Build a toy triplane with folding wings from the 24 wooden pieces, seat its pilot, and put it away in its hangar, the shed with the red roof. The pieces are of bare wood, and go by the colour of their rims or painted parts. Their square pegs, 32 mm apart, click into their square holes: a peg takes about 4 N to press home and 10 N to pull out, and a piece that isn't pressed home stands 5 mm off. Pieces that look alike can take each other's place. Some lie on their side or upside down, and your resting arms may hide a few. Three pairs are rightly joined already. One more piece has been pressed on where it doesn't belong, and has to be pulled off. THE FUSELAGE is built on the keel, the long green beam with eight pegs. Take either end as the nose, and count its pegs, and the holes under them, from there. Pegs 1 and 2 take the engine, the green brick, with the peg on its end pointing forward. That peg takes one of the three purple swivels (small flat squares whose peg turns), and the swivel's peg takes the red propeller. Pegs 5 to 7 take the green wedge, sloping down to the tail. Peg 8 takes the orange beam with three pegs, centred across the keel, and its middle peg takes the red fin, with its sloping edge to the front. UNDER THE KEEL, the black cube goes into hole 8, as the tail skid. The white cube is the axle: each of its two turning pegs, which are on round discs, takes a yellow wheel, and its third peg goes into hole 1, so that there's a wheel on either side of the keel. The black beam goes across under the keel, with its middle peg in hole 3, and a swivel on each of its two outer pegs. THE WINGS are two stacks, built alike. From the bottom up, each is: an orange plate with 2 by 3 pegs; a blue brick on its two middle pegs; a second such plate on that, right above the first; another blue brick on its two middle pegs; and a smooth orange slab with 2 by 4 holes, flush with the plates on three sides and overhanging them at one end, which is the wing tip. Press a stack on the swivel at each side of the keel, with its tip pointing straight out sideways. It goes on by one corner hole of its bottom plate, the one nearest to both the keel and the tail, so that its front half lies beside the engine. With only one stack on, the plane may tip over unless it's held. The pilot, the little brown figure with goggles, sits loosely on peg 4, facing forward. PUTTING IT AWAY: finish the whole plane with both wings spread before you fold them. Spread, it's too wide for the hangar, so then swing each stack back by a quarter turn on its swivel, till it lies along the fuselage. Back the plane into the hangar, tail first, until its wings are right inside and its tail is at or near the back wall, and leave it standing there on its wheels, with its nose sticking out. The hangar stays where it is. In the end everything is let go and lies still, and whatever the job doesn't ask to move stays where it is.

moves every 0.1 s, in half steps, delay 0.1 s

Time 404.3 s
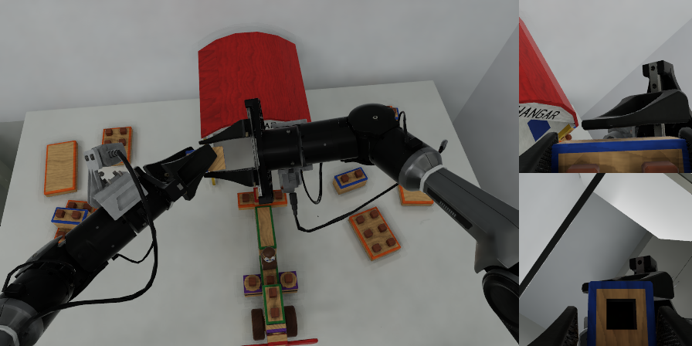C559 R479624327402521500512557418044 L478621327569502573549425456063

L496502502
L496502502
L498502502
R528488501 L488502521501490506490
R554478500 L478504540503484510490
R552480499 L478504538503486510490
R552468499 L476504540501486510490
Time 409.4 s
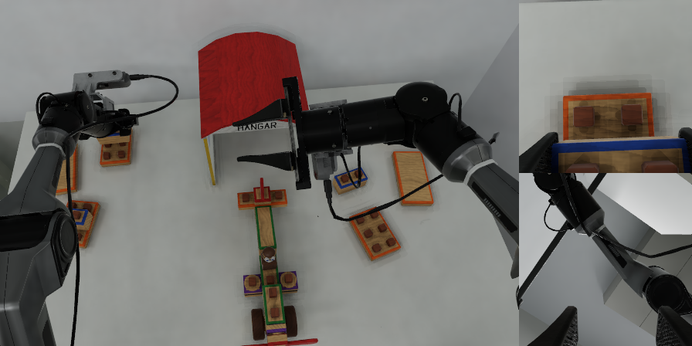C559 R491614327402520501511556418044 L419682383497588548599498510063

L493452491504502504490
L493452493503502506490
L493456493
L493468493
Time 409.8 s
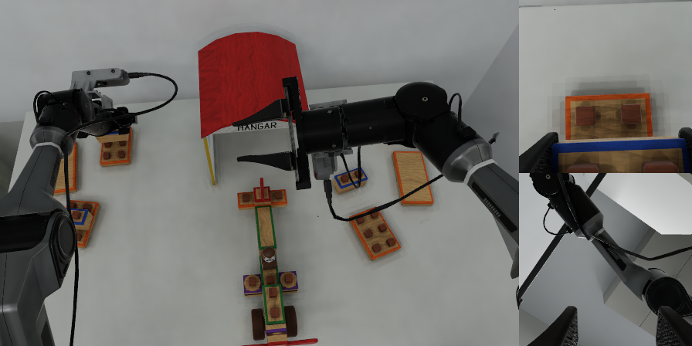C559 R491614327402520501511556418044 L418679382496587549600499510063

L494482495
L496496498
L498504498
L500504500
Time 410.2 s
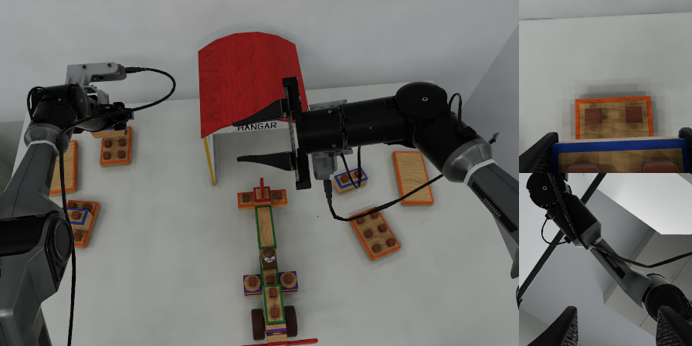C559 R491614327402520501511556418044 L418676382495587550600500509063

L500504500
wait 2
L500510500
L498518498498500500490
L498524500
L498524502
L498526504
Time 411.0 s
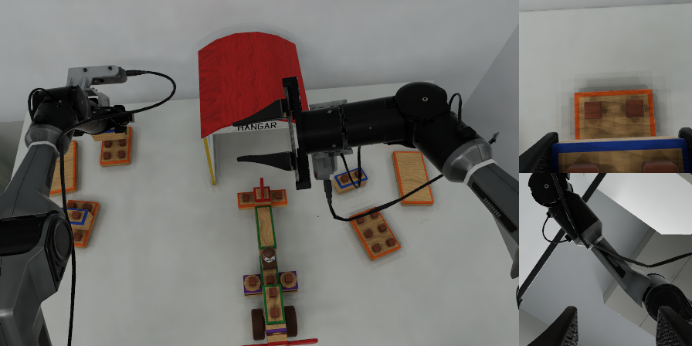C559 R491614327402520501511556418044 L418677381495587549600500509063

L498528504
L500526504
L500526504
L500522504
